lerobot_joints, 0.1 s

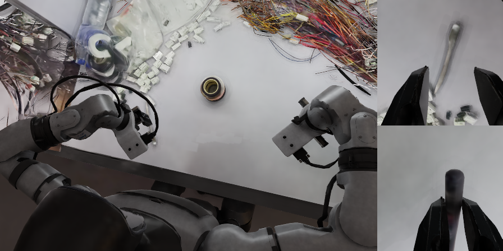R joints -63 -75 63 18 3 -42 78, 240 -239 59, -15 11 -98, 65 76 -2, 15. L joints -81 87 -79 -40 -5 10 -74, 177 143 74, -10 -8 -99, -65 76 0, 44. Camera 173 -157 708, 5 27 -96, 19 -95 -26
{"right_j1.pos": -62.8, "right_j2.pos": -75.4, "right_j3.pos": 63.4, "right_j4.pos": 18.1, "right_j5.pos": 3.3, "right_j6.pos": -42.3, "right_j7.pos": 78.4, "right_grip.pos": 19, "left_j1.pos": -80.8, "left_j2.pos": 86.9, "left_j3.pos": -78.8, "left_j4.pos": -40.3, "left_j5.pos": -4.9, "left_j6.pos": 9.7, "left_j7.pos": -73.9, "left_grip.pos": 56}

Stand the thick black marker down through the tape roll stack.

{"right_j1.pos": -65.7, "right_j2.pos": -71.5, "right_j3.pos": 63.3, "right_j4.pos": 23.4, "right_j5.pos": 22.7, "right_j6.pos": -30.0, "right_j7.pos": 88.8, "right_grip.pos": 0, "left_j1.pos": -80.8, "left_j2.pos": 86.9, "left_j3.pos": -78.8, "left_j4.pos": -40.3, "left_j5.pos": -4.9, "left_j6.pos": 9.7, "left_j7.pos": -73.9, "left_grip.pos": 55}
